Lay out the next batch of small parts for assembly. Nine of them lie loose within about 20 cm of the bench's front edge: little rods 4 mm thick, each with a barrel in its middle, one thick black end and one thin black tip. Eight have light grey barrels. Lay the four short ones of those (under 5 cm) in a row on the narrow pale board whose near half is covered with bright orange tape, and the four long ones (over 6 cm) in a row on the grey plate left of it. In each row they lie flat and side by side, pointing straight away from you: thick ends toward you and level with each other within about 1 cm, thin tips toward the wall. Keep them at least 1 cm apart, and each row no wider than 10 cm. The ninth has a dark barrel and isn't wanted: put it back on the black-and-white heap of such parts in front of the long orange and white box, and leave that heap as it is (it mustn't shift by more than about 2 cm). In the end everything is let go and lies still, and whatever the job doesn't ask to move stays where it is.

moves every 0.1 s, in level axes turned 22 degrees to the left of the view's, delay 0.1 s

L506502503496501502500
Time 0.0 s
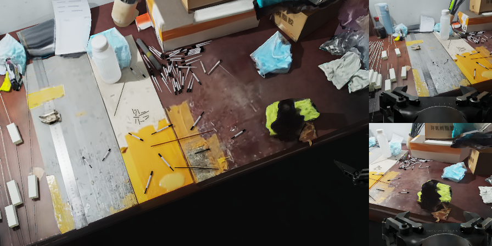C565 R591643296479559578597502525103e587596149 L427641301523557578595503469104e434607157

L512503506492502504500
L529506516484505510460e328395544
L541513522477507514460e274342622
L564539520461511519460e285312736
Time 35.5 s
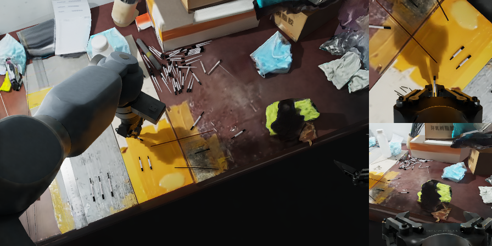C565 R591643296479559578597502525103e587596149 L485678361500600500422500438003e438545307

L499498500e492506499
L499490500e488502498
L500484499
L501487501
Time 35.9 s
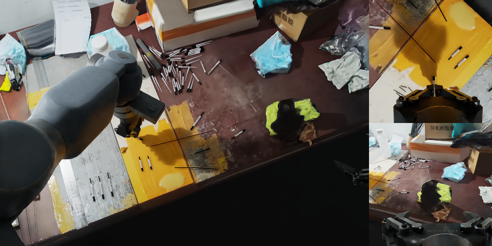C565 R591643296479559578597502525103e587596149 L484674360500600500422500438003e436545307

L500495502
hold
hold
L500497496500505500497
L502495492500509500497
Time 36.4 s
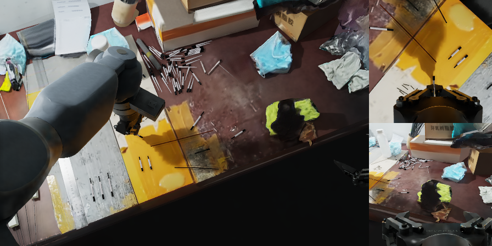C565 R591643296479559578597502525103e587596149 L485673360500600500420500440004e435542306

L507494483500520500497
L510495474500529500497
L513499466500535500497e494493497
L514502463500538501497e493497498
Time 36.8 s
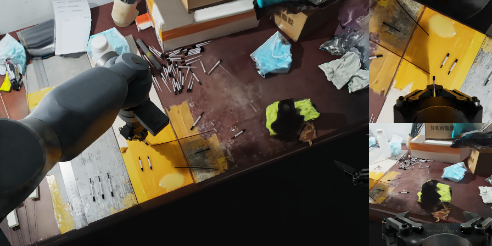C565 R591643296479559578597502525103e587596149 L488671351499600501403500475004e434539306

L514506466499531500497
L512507473499524499497
L505507487500513500497
L502508493499505500497
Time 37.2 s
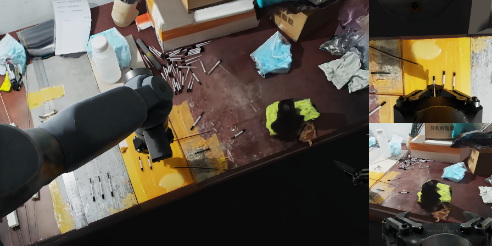C565 R591643296479559578597502525103e587596149 L493674341500600501401500510004e433539305

L500508498e496512501
L498508500e495513501
L500506501
L500504501
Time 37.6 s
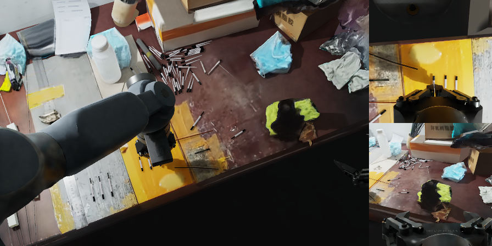C565 R591643296479559578597502525103e587596149 L493677340500600500401500512004e433542306

L500501501501500500514
L501500501501500500513
L501500500500500500510e496505500
Le496505500
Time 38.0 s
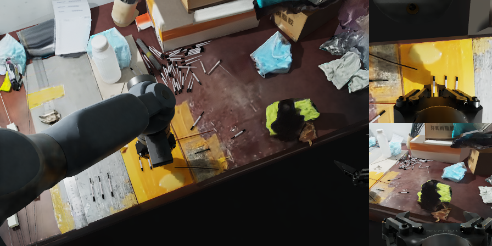C565 R591643296479559578597502525103e587596149 L493677340500600500401500511015e432543306

hold
hold
hold
L500493501
L500487501
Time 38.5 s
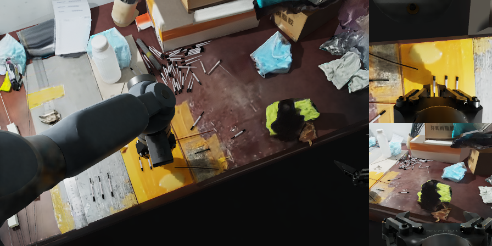C565 R591643296479559578597502525103e587596149 L492676340500600500401500511015e432543306

L510485505501506499500
L518487507502512498500
L532490513504521496500
L541492519505528495500
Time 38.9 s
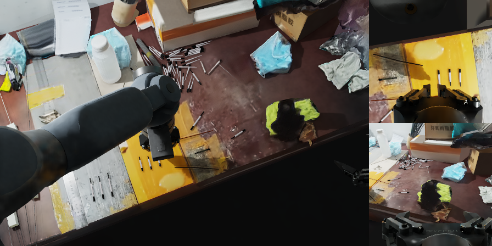C565 R591643296479559578597502525103e587596149 L499671344503600504405502530015e435542306

L549498522506532494500
L551503524507533495500
L546507520507529496500
L542508519507526496500
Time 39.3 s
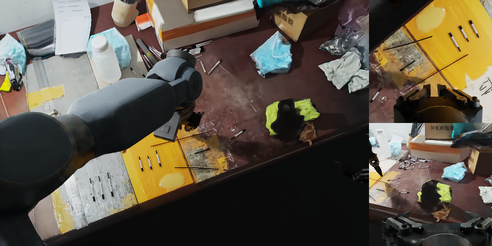C565 R591643296479559578597502525103e587596149 L520671352514599510430502572015e445545308

L526507513505517498500e527500502
L515505508503509499500e523495501
L505501507502505500500
L501500504
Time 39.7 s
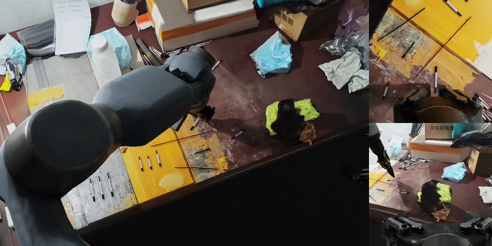C565 R591643296479559578597502525103e587596149 L528674356518598512445500584015e452546309

hold
hold
hold
L497505500
L494511499500499500500
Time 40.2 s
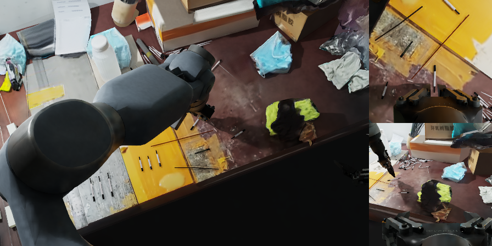C565 R591643296479559578597502525103e587596149 L528674356518598512445500584015e453547309

L494514498
L496512498
L499507500
L500505500e505499500
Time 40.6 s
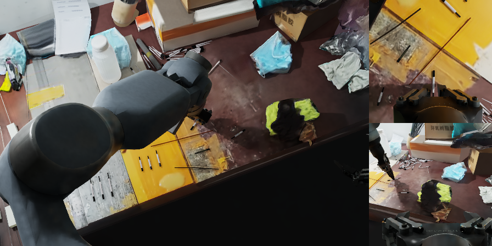C565 R591643296479559578597502525103e587596149 L526678356518598512444500583015e453548309

L500503500500499500485e505498500
L500503499500499500485
L499501499500500500492
L500499498
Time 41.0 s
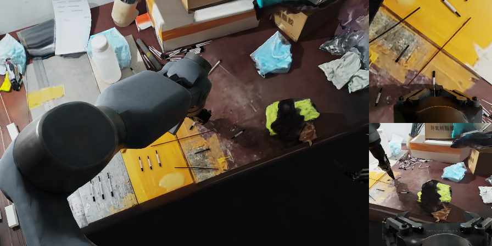C565 R591643296479559578597502525103e587596149 L526679356518598513444499583003e453547309

L500491498
L500482499
L501486500
L501496499
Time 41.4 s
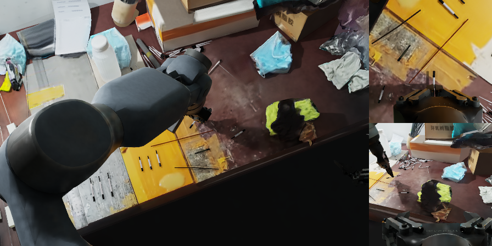C565 R591643296479559578597502525103e587596149 L527674357518598513444499583003e453545309

L500501497
hold
hold
L493497497499497500497
L486493495499494501497
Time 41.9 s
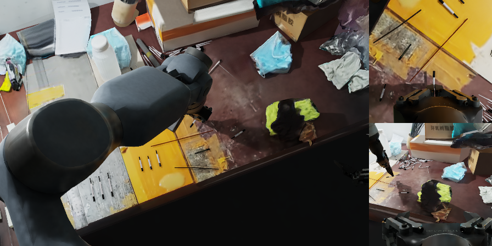C565 R591643296479559578597502525103e587596149 L525674355517598512443500582003e450544309

L470491490500488501497
L458492484499484500497
L444496477498480500497
L439496476499477501497e456480486
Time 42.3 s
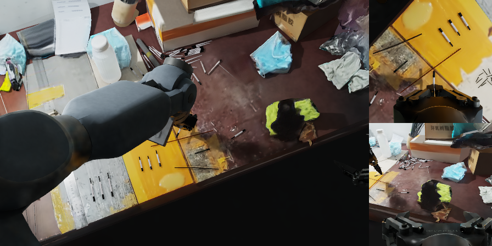C565 R591643296479559578597502525103e587596149 L508671352513598516424500565004e437539306

L436499473499476501497e457481483
L436500474500476500497
L436504473500476500497
L440505474500477500497
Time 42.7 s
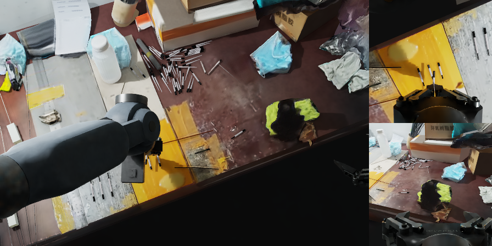C565 R591643296479559578597502525103e587596149 L480671343506598520405499532004e418535299

L454506479500482500497
L464507484500487500497
L482508491500493499497
L491509496500497500497
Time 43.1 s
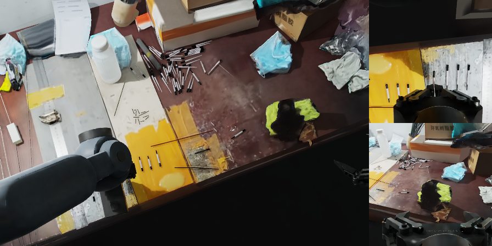C565 R591643296479559578597502525103e587596149 L464674337502598521401499512004e407535292

L499509498
L499508499
L500506500
L500504501
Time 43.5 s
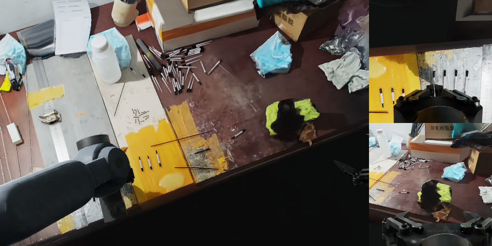C565 R591643296479559578597502525103e587596149 L464677336502598521401499512004e406537292

L500502501500500500514
L500501501500500500513
L500500500500500500510
L501500500
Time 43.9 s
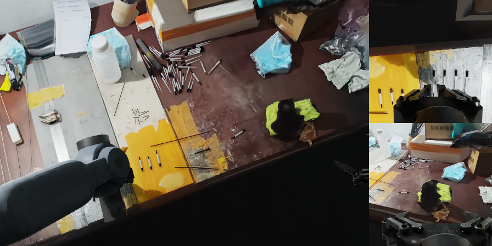C565 R591643296479559578597502525103e587596149 L464677336502598521401499511015e406537293

hold
hold
hold
R497501503498497497460 L500481500
R493502507496495494460 L499462500
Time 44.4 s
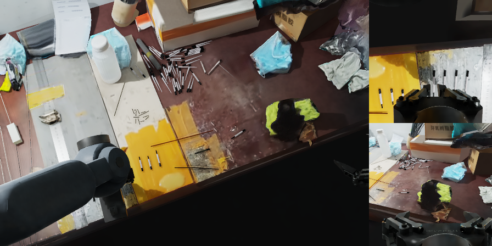C565 R591644297479561577597501526093e594595152 L464675335501598520401499511015e405535291

R483504516491487488460 L491454501500500499500
R476508523487481484460e615460561 L483458497498500500500
R470509531487474481460e648412609 L465463494496500501500
R465522527482468479467e628384658 L454466492494500501500
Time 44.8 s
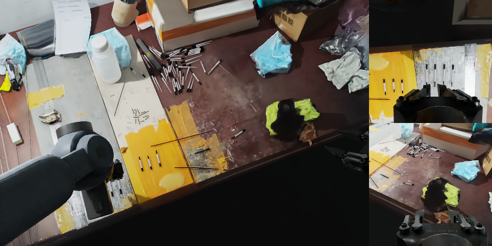C565 R582646306476575562587488548033e622582176 L456658334502599516401500512015e397527281

R466528531481463479483e581370692 L444471492493499501500
R466531536481460479493e524358715 L442474493493499500500
R464533541483457481500e473375708 L446481494494499501500
R468535544484455482500e435403687 L452486495495499501500e506470486
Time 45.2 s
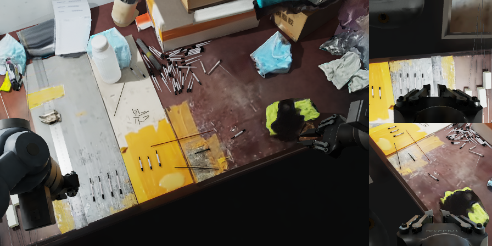C565 R568655315471590533555488583016e641546232 L433648329500600505401500512015e389520268

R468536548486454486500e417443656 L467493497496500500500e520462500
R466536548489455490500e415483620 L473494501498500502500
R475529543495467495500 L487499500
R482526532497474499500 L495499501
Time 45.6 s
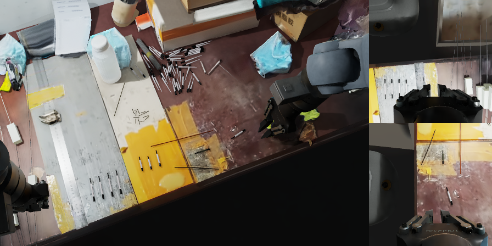C565 R554668330473596500496499600016e617529281 L423646328501600500401501512015e393511267

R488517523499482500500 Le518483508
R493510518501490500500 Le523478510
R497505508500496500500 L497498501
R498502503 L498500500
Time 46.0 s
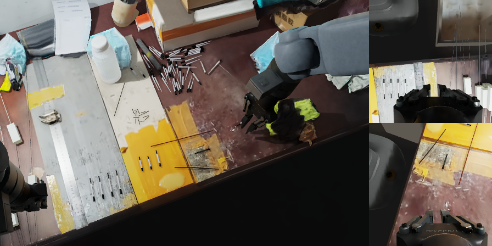C565 R550673336474596494477500597016e607534291 L423646328500600500401500512015e397507269

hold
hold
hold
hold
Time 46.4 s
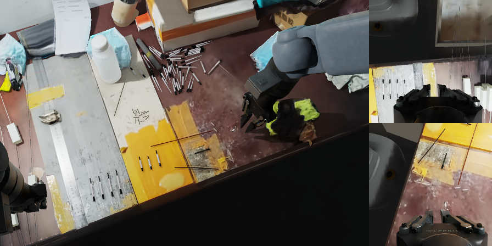C565 R550673337474596494477500597016e607534291 L423646328500600500401500512015e397507269

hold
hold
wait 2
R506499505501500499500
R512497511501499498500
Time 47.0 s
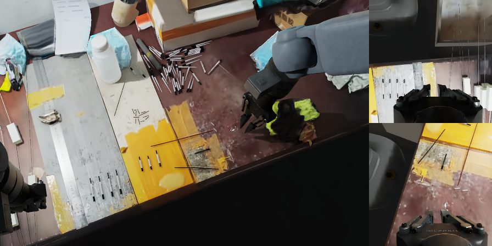C565 R550673337474596494477500597016e606534292 L423646328500600500401500512015e398507269

R526499523501499496500
R536501533502499495500
R532502529502499496500
R522502520501500497500
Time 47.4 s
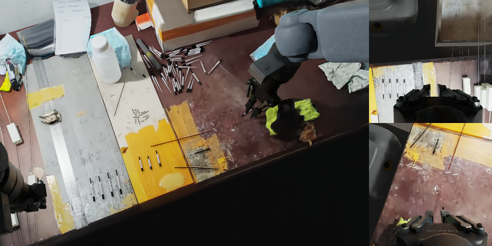C565 R561672347478598495475499597016e605535293 L423646328500600500401500512015e398507269

R511502509
R506501502
R503501499
R502501499
